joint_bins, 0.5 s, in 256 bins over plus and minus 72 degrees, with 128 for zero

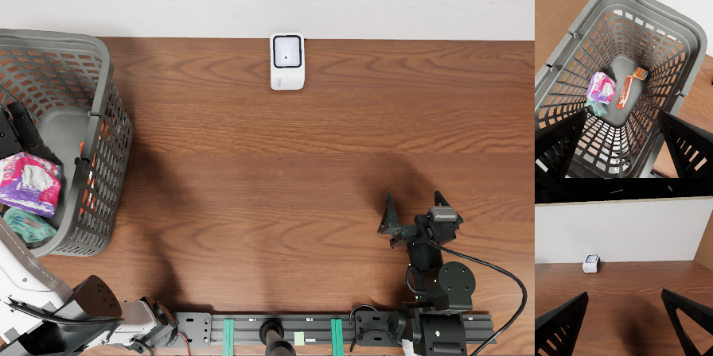R joints 0 0 1 -4 -4 1, 242 -248 197, 100 4 -5, 4 -100 -1, 94. L joints 39 93 117 -83 6 11, 292 457 354, 47 22 -85, 42 -91 -1, 94. Camera 29 47 902, 34 -2 -94, 0 -100 2

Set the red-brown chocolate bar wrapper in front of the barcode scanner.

128 128 128 128 128 128 255 130 130 114 138 132 137 203
